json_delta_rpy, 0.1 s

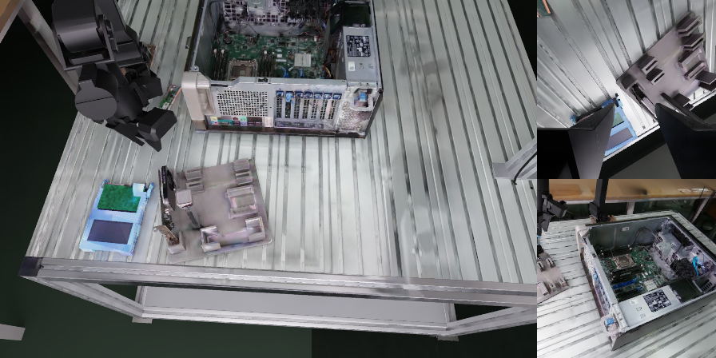R 260 -144 128, 31 -3 -95, 93 22 29, 46. Camera 710 -277 749, -31 34 -89, 74 67 0

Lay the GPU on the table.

{"arm": {"position": {"x": 10.3, "y": -6.3, "z": 1.6}, "rotation": {"roll": -5.1, "pitch": 0.5, "yaw": 8.5}, "grip": 0.53}}
